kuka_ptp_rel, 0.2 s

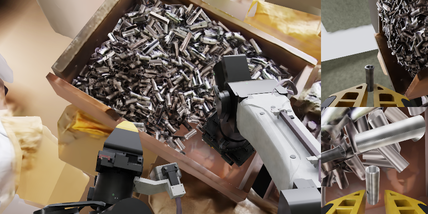R joints 21 114 74 -51 0 52, 324 -100 13, -1 0 -100, -50 -87 1, 19. L joints -60 71 22 22 -65 75, 265 73 162, 97 13 -18, -20 16 -97, 5. Camera 108 -28 702, 36 10 -93, 27 -96 0

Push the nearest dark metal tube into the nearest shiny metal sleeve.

R: PTP_REL {A1 0.05, A2 0.35, A3 -0.10, A4 0.33, A5 0.17, A6 0.02}
L: GRIP(0.0)
